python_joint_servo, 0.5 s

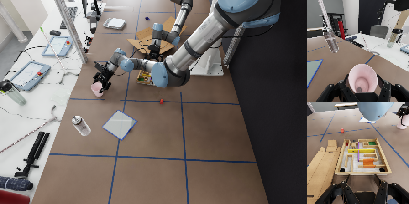R joints 24 -48 68 -30 106 5, 414 62 13, 11 58 -81, 98 -18 0, 79. L joints -44 -144 -47 -106 -65 -101, 803 347 61, 58 58 -58, 70 -71 0, 88. Camera 372 1111 1020, 2 -57 -82, -100 -3 -1
right.servo_j([0.417, -0.837, 1.180, -0.517, 1.856, 0.090])
right.gripper.move(0.079)
left.servo_j([-0.764, -2.512, -0.812, -1.847, -1.141, -1.771])
left.gripper.move(0.088)

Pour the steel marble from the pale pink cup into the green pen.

right.gripper.move(0.080)
left.servo_j([-0.763, -2.511, -0.814, -1.847, -1.141, -1.772])
left.gripper.move(0.047)
